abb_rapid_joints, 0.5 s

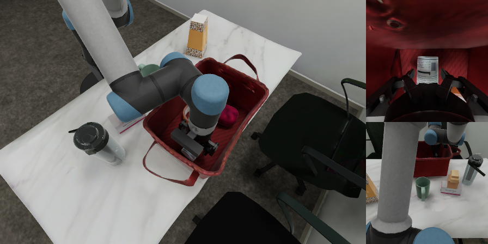R joints -194 -55 91 -128 -95 72, 673 -56 45, 0 -9 -100, -100 -6 0, 74. Camera 770 -222 603, -31 33 -89, 74 67 -1
MoveAbsJ [-194.5,-55.2,91.3,-127.8,-94.7,72.2], vmax, fine, tool0;
g_MoveTo 74.4;

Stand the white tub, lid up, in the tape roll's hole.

MoveAbsJ [-188.3,-53.8,93.2,-134.7,-111.4,77.3], vmax, fine, tool0;
g_MoveTo 74.5;
